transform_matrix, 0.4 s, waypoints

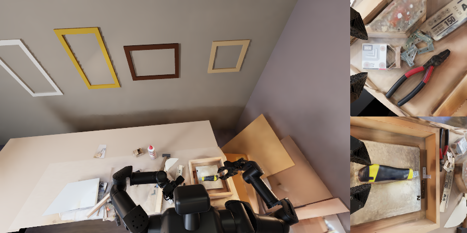R 339 -309 120, 0 55 -84, 100 -1 0, 34. L 216 100 76, 0 0 -100, -79 -62 0, 58. Camera -49 58 1336, 66 -3 -75, -7 -100 -2
right matrix: 0.007 1.000 0.002 0.339 0.837 -0.007 0.547 -0.309 0.547 -0.002 -0.837 0.120; gripper: 0.034
left matrix: 0.616 -0.788 0.001 0.216 -0.788 -0.616 -0.005 0.100 0.004 0.002 -1.000 0.076; gripper: 0.058

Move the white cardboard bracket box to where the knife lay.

right matrix: 0.007 1.000 0.003 0.339 0.837 -0.008 0.547 -0.310 0.547 -0.002 -0.837 0.129; gripper: 0.029
left gripper: 0.059
